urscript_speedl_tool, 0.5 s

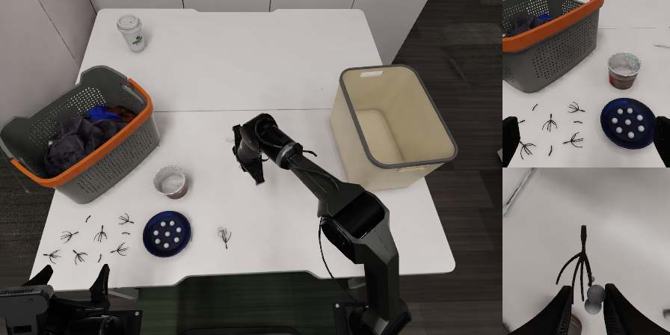R 5 717 404, -15 97 19, 39 23 -89, 23. L -310 598 95, -3 47 88, 100 2 2, 100. Camera 866, 3 88 48, 100 -3 0

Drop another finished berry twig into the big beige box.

speedl(in_tool([0.190, -0.017, -0.187, 0.31, 0.13, -0.20]), a=5) # right
rq_move(208) # right
speedl(in_tool([0.000, 0.000, 0.000, 0.00, 0.00, 0.00]), a=5) # left
rq_move(0) # left
